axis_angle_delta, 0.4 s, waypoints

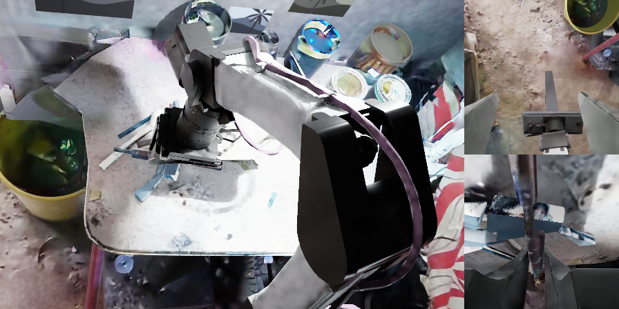R 283 -108 32, -5 5 -100, -99 15 6, 16. L 277 272 315, 46 1 -89, 0 -100 -1, 87. Camera -3 7 711, 37 -31 -88, -12 -95 28

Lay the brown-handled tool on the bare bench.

right position: 0.4 -1.2 5.5; rotation: -0.02 -0.26 0.96 8.4; gripper: 0.0
left position: 0.0 0.0 0.0; rotation: 0.04 -0.94 -0.33 0.1
